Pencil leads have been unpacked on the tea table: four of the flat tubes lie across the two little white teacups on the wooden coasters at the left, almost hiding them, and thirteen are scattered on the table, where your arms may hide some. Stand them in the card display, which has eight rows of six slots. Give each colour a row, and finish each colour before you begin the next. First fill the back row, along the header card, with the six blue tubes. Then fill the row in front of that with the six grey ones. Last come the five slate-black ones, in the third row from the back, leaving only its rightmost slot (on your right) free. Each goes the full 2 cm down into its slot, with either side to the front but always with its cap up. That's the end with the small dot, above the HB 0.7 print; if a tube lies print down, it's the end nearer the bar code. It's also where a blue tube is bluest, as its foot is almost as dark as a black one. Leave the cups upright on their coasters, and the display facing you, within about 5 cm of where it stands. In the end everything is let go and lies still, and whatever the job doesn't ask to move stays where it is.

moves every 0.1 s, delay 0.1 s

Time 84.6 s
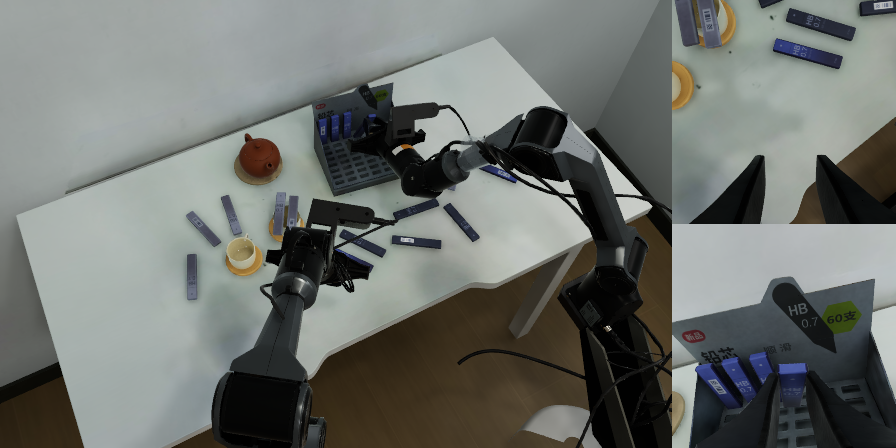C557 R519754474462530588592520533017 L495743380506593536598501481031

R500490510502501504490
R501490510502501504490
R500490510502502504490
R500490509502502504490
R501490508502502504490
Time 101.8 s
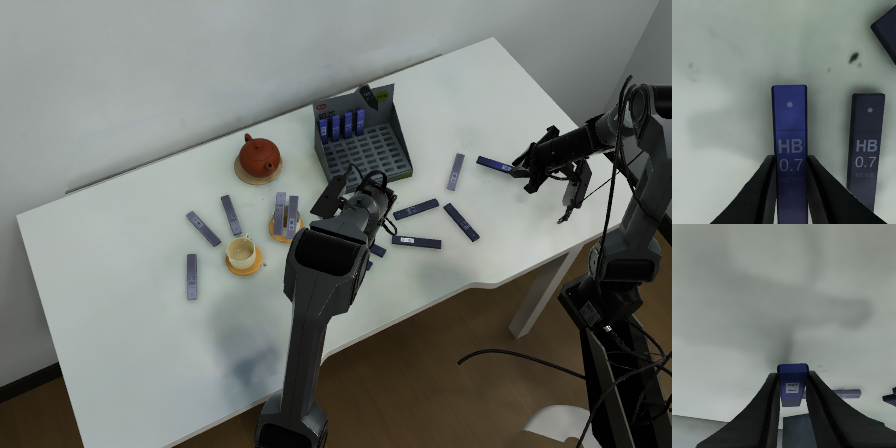C557 R595773457454584529458509410017 L508777406484598509550500586017

R487477509518487487490 L505487495501517499490
R486479509518486486490 L506489493501517499490
R485479509517487486490 L506489493502517498490
R484480509517486486490 L507489494502517498490
R483480510518486486490 L508489493503517498490
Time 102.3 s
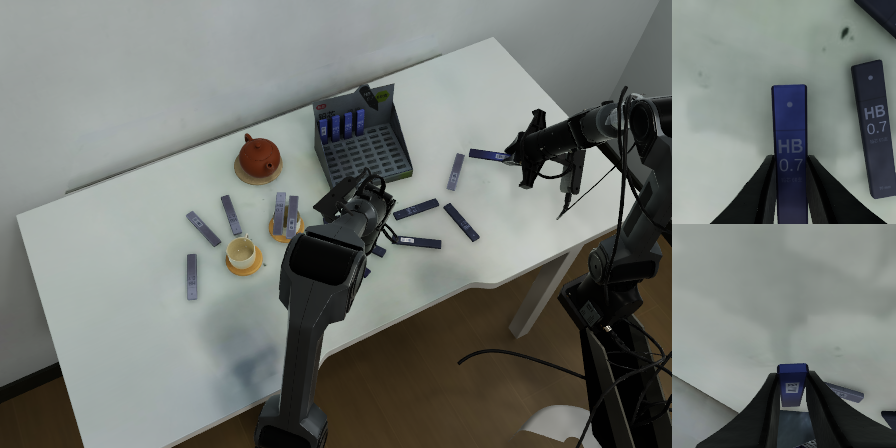C557 R591767461464584540478534409017 L508774402485598511568502573017

R482480510518486485490 L508489493503518498490
R483479510518486485490 L508490493502518497490
R482478510518487486490 L508491493502517497490
R481478511518486486490 L508492493502517498490
R481477512518486486490 L507493492503517498490
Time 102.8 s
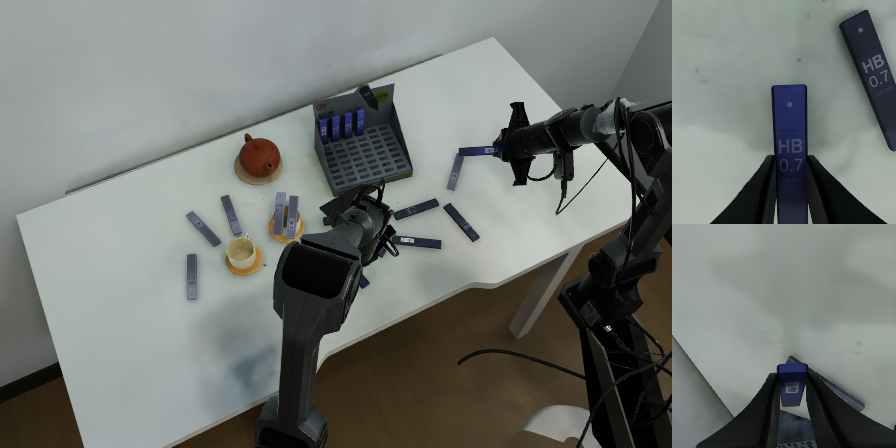C557 R585764463473582550505554416017 L509773397490599513583501555017

R480476512519486486490 L507493493503517498490
R479474512519486485490 L507493493503517498490
R478473512519486485490 L508493493503517498490
R478474512519487485490 L509493495503517498490
R479475511518488486490 L511493496503517498490
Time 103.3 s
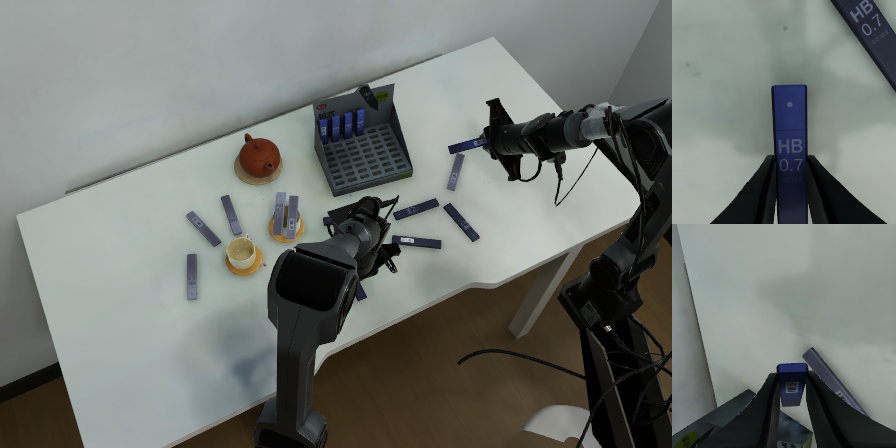C557 R578759466479575562534565432017 L509773392493599515594501534017

R478477510518488486490 L513493499503518498490
R477480509517487485490 L515493500503518498490
R476480508517486484490 L518493503502517498490
R475479507517486484490 L520492505502517498490
R474477507518487484490 L522492507503517498490
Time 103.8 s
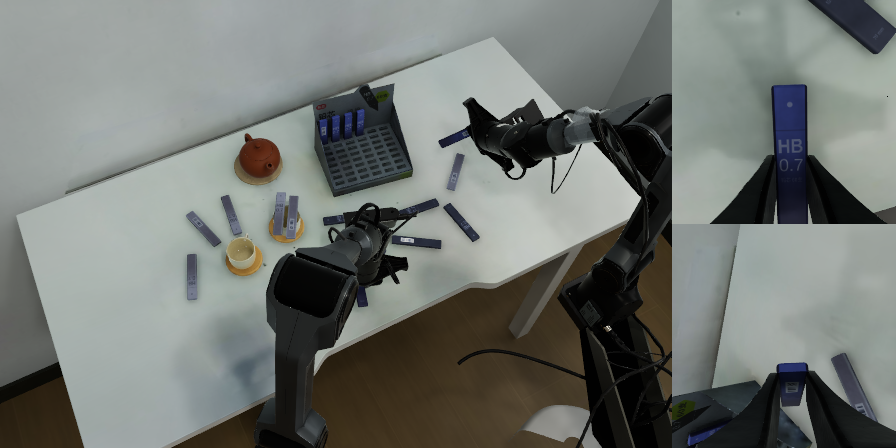C557 R571754468483566573558567454017 L513773389498599516599501511017

R472476506518487485490 L523493510503517498490
R470474505519487486490 L524495510502517498490
R468473504519486486490 L525497510502517498490
R463472502519486486490 L525498508502517498490
R458472501519486487490 L525498507502517498490
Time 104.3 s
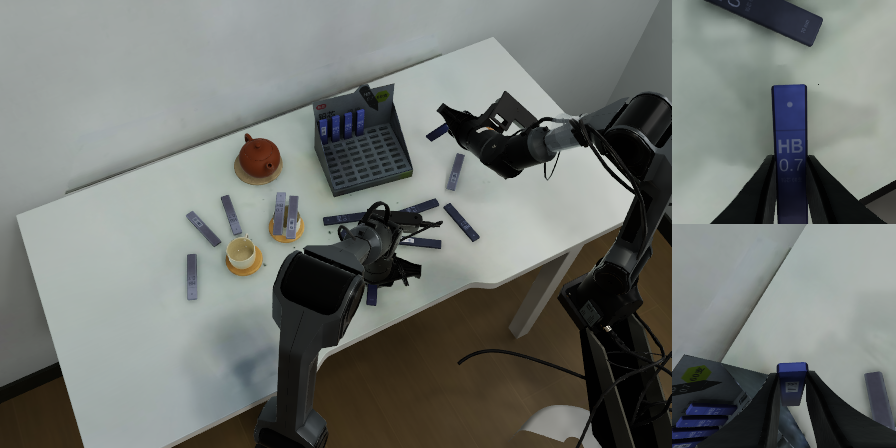C557 R561748469481553583578559480017 L520773390502599516599500487017

R454473499518486488490 L524498507502516498490
R452475497518486488490 L523497507503516498490
R464479498514490492490 L518496507503512498490
R463483499514490491490 L517496507503512498490
R459486500515489490490 L518497508503513498490
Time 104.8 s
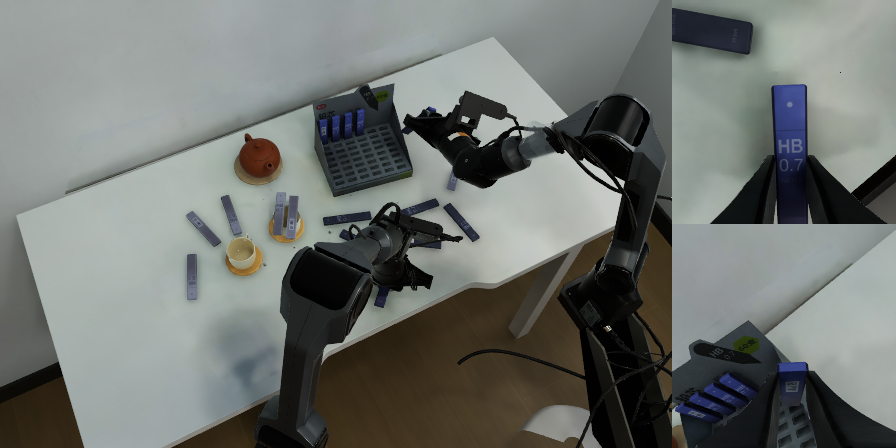C557 R546743469474540588589546505017 L525775390505599515594501467017

R466487500512491493490 L516496508503510498490
R465491502513490492490 L514498508503509498490
R464495506515490490490 L512500508503509498490
R467500512514491490490 L510505508502507498490
R472503515512492492490 L510508508502504498490
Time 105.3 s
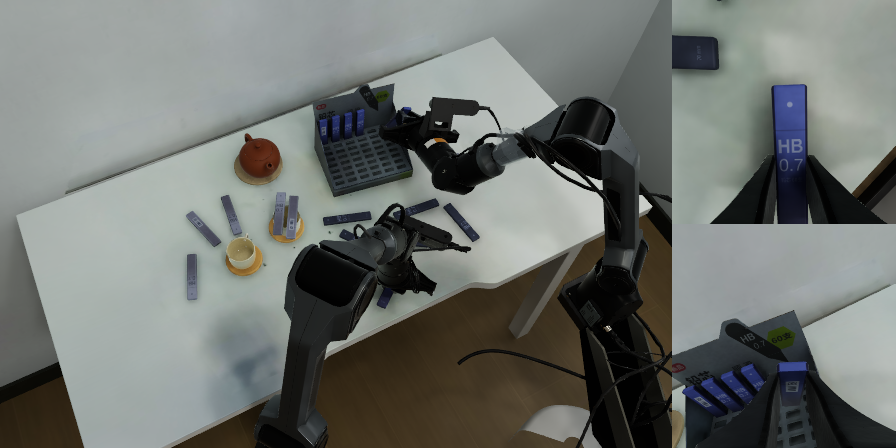C557 R534745471468531590593530523017 L528777390506599514589501454017

R479503517508495496490 L508508508502501498490
R485502517506497500490 L508506508503500497490
R490497513504499502490 L507502507503500497490
R491496510503500503490 L506499506502500498490
R492495508503500503490 L505498504
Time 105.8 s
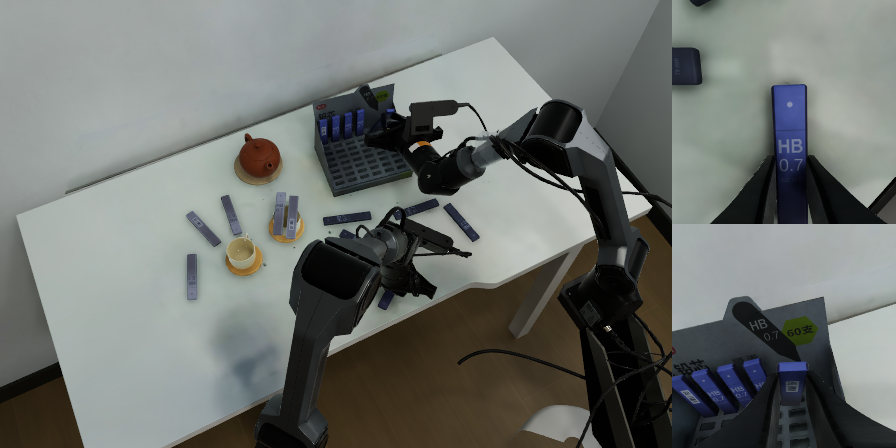C557 R528752476465528589593521530017 L529781391507599515588501452017

R492495508503500503490 L505498503
R493493506503499503490 L505498503
R494493505503499503490 L505498503501500498515
R494493505503499503490 L505498503501500499515
R494494505503500503490 L504498503501500499511
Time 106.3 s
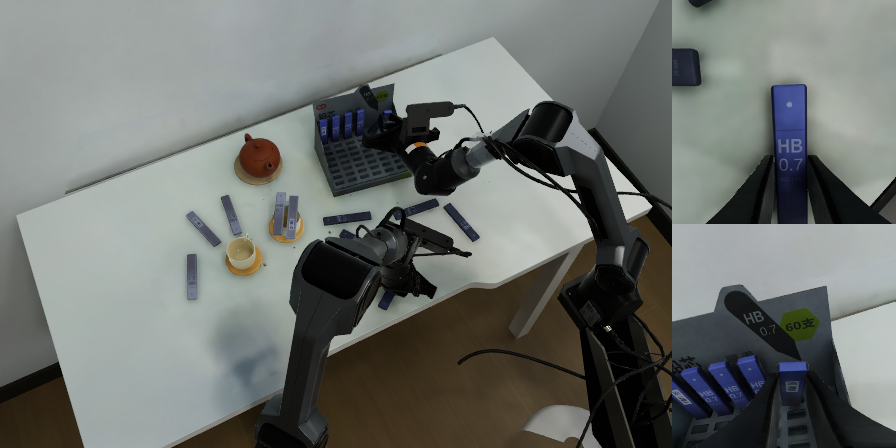C557 R527755478465528589593521530017 L529781391507599515588501452025

R494493505503500503490 L503498503
R494490504503500504490 L501498503
R494489502503500503490 L501498502
R495489502502500503490 L500499502
R495489501502499503490
